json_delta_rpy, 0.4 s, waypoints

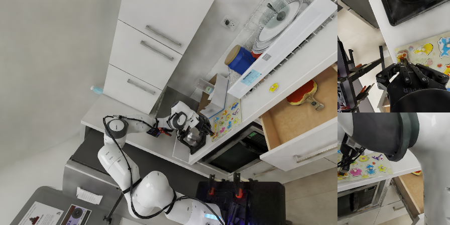R 508 166 47, -12 21 -97, 98 -11 -15, 11. Camera -26 -774 567, 49 86 -16, 31 -34 -89

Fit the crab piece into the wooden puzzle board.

{"arm": {"position": {"x": 3.4, "y": 10.6, "z": -9.3}, "rotation": {"roll": -0.2, "pitch": 0.5, "yaw": -3.8}, "grip": 0.00}}
